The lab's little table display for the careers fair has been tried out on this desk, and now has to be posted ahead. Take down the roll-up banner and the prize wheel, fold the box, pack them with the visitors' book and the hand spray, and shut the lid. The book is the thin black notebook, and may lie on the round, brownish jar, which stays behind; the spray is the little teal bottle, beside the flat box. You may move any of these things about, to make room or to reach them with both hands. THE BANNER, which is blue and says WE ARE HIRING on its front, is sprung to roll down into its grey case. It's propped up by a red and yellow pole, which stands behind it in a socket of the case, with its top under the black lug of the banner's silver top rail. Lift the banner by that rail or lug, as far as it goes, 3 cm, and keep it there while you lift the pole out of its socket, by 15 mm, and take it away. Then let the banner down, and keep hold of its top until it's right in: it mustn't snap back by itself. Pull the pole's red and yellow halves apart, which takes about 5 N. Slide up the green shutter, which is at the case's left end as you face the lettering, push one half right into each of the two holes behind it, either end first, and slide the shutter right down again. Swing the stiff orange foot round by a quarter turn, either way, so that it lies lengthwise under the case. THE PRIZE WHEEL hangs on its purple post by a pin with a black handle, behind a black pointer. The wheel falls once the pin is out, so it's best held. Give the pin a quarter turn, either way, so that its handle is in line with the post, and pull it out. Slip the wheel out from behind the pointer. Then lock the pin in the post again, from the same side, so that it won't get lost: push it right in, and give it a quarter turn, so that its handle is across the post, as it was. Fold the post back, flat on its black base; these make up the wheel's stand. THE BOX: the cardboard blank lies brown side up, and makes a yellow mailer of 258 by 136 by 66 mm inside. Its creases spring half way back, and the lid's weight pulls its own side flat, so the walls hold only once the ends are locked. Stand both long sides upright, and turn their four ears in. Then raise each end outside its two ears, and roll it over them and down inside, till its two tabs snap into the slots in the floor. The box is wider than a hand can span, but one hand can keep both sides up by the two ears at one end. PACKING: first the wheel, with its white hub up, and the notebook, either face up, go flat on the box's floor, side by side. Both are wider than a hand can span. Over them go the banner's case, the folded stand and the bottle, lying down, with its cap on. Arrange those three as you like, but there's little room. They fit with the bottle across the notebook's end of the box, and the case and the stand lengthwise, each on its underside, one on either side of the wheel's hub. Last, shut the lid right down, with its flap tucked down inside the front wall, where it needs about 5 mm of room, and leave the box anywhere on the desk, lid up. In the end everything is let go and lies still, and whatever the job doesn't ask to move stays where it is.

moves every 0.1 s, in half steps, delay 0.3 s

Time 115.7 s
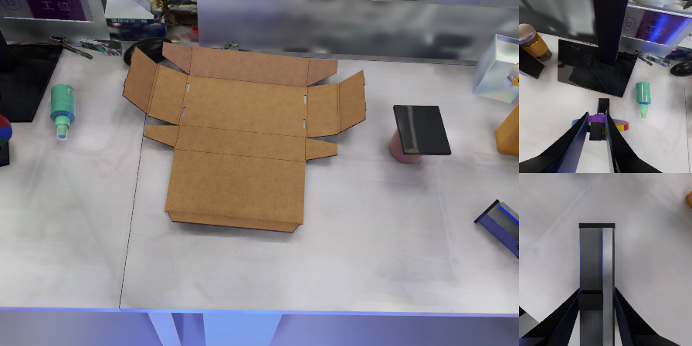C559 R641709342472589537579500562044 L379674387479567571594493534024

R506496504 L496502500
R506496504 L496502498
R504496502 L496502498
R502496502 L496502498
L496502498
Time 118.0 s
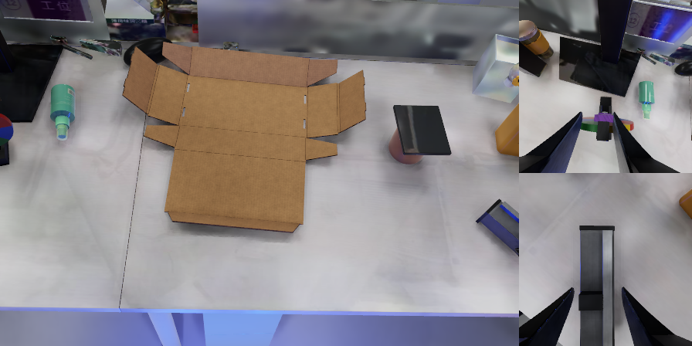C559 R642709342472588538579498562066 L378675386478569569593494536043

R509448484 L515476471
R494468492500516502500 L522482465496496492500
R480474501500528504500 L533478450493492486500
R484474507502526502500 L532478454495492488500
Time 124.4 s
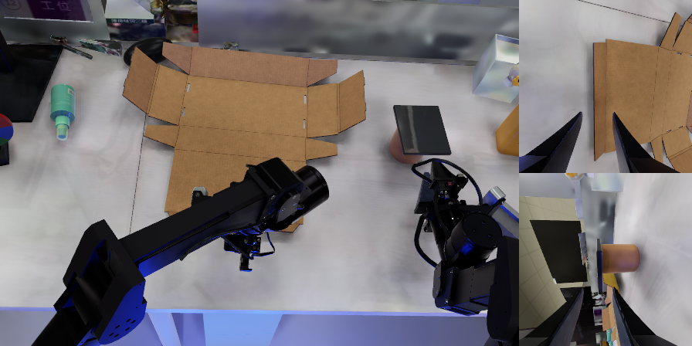C559 R587692373500512599497599488041 L497703344468588535500463593043

R506496504 L494502498
R506498502 L492502498
R506498502 L492502496
R506498502 L494502496
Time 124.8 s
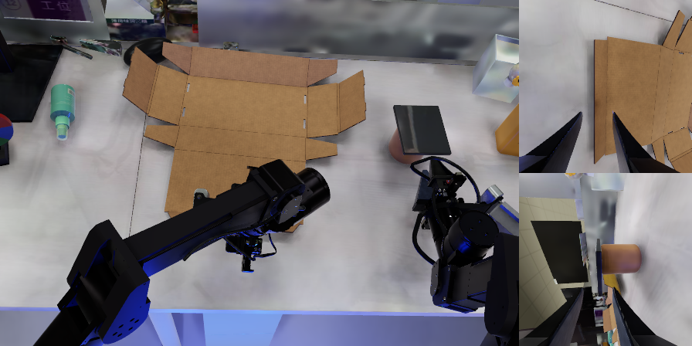C559 R587692374500511599496599489041 L498704344467588535499463593043

R504498500 L496502496
hold
hold
hold
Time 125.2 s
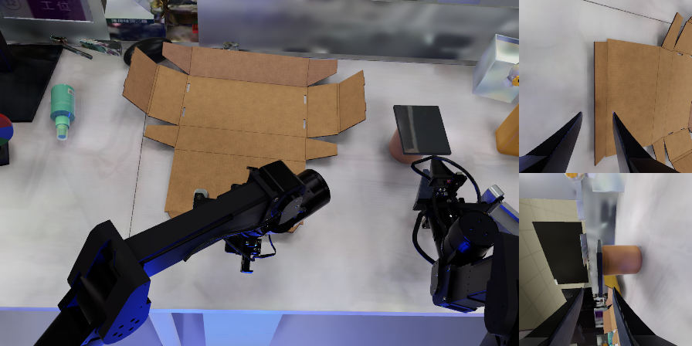C559 R587692374501510599496599490041 L497704344466587535500462593043

hold
R501502514 L500512504
R499504528 L500524508
R502506534500500500495 L501532512
R500508534498500500495 L501532516
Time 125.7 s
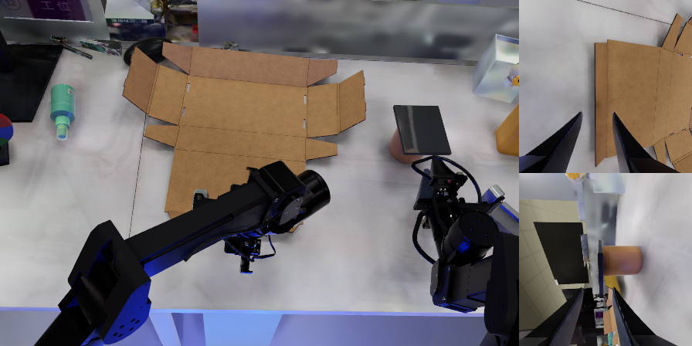C559 R588692374502509600496599491041 L497704344465587535500463593043

R500508534 L503528516
R500506536 L503528516
R499506522 L503518510
R500506508 L500508506
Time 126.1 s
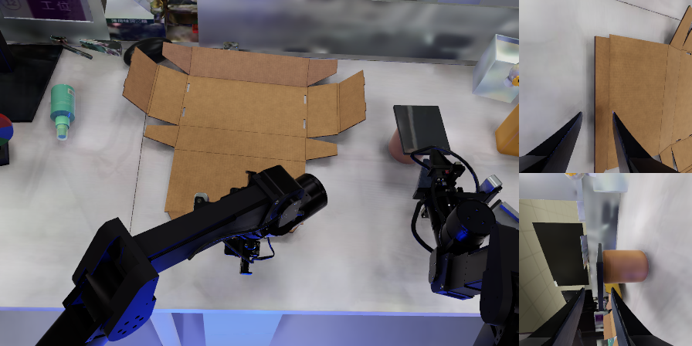C559 R588692380502508600497600492036 L497710345465587535499463593043

R500502502498498502483 L500500506502502498486
R500500502498498500483 L500496508502502498486
R498500502498498500472 L503492512502500498480
R498498500498498500480 L503488516502500498487
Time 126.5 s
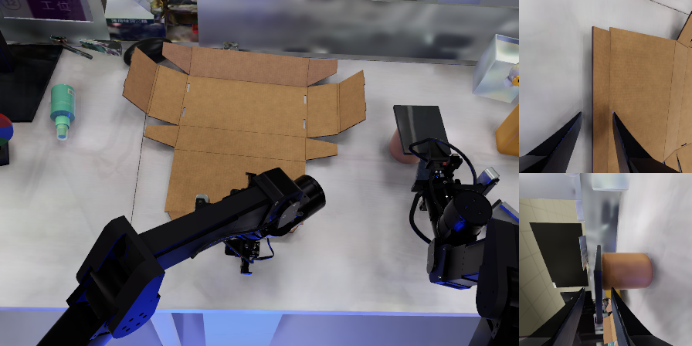C559 R588693384502509600497600491033 L497713346465587535499463593041

R498496500500500500492 L501492516500500500483
R496502500498500502493 L499500514500502502489
R498486498498498502493 L499498510500502500486
R500472498498498500493 L500500506498502500489
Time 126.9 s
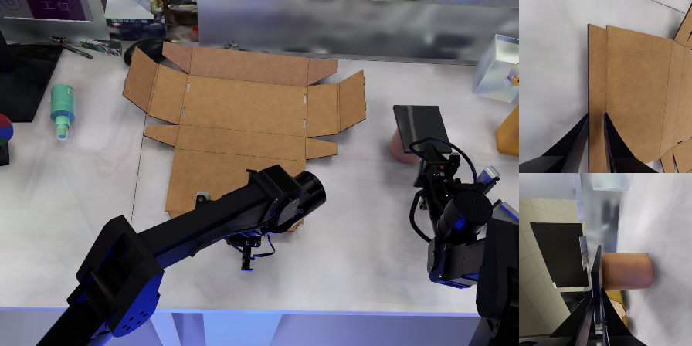C559 R588692384502509600497600491009 L497713348466587535499462592017

R497460484492494500493 L500506496494502498494
R499452474492492498493 L501512488490500497500
R499458476494492498493 L501512490492500496500
R499472478492492498493 L501512490492500496500
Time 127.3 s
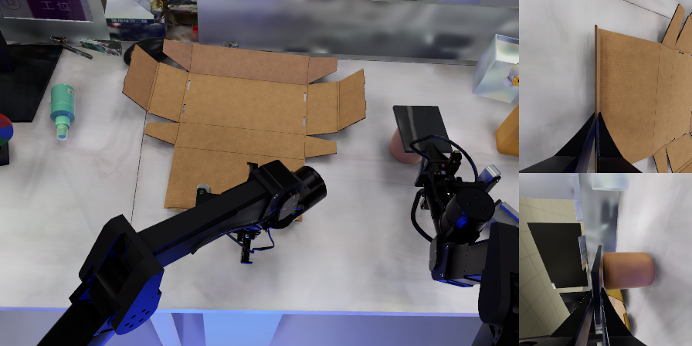C559 R588690383502512599496599488009 L497711351464585539500458591002

R497480478492492498493 L501510490492500496498
R497478482494492498493 L503510490492500496498
R497480486496492498493 L503510490492500496498
R495482486498494498493 L503508490492500496498
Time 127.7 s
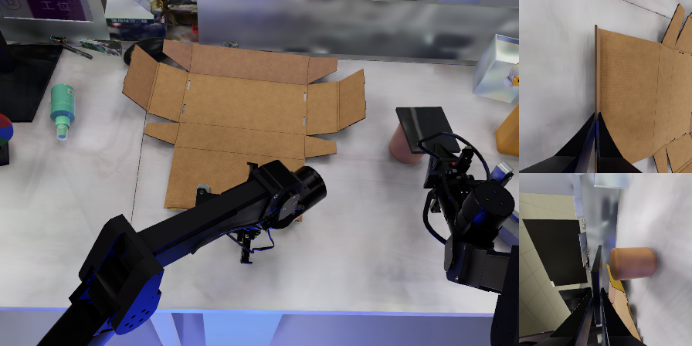C559 R588684378498518598497598482009 L497711351464585539500458591002

R497482488498494498493 L503508490494500496498
R497482488498494498493 L505508490494500496498
R499482488498494498493 L506508492
R498484494 L504508494
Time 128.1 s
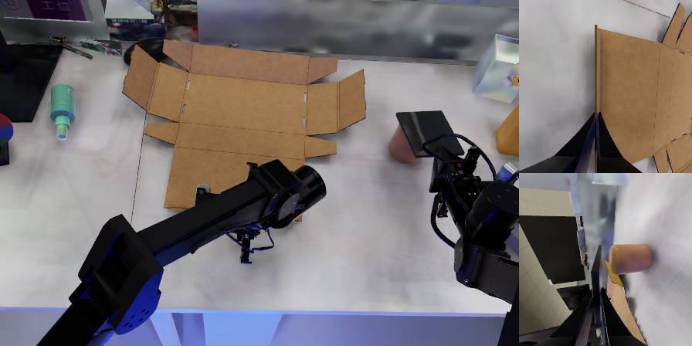C559 R588682375494523597498597477009 L497711351465585539500459591002

R498488498 L504508494
R498490500 L504508494
R498488500 L504508494
R498486502 L504508494
